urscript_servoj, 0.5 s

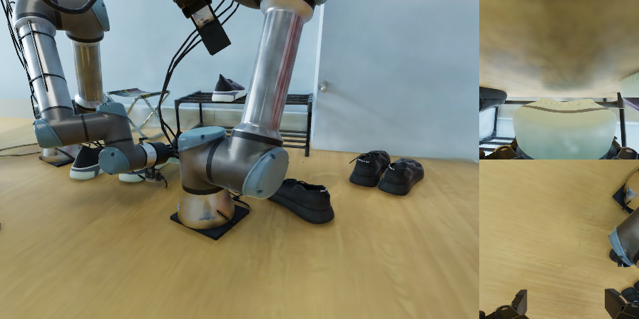R joints -90 -114 95 -52 -67 -132, -214 -621 420, 31 -38 -87, 78 62 0, 88. L joints -21 -57 108 -72 -32 -162, 194 -106 78, 97 15 -20, -16 99 0, 87. Camera -482 -831 426, 76 53 -38, 57 -82 -1
servoj([-1.5686, -1.9864, 1.6586, -0.9070, -1.1768, -2.3075]) # right
rq_move(0) # right
servoj([-0.3738, -0.9914, 1.8778, -1.2626, -0.5592, -2.8211]) # left
rq_move(2) # left

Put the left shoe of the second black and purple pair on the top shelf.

servoj([-0.4250, -1.2080, 1.7767, -0.7784, -0.6960, -2.9782]) # left
rq_move(116) # left
